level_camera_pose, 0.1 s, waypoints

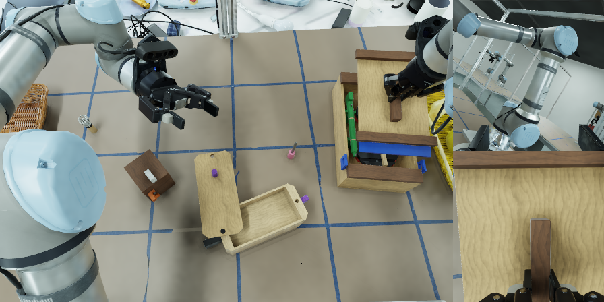R 391 614 416, 2 99 17, 99 0 -10, 19. L -68 477 285, 74 -16 -66, -63 -50 -59, 88. Camera 817, -4 91 41, 100 4 0
R598654354502599517599500490019 L483619321574484434437450441088

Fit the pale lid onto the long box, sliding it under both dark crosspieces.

R598661354501599516600500490000
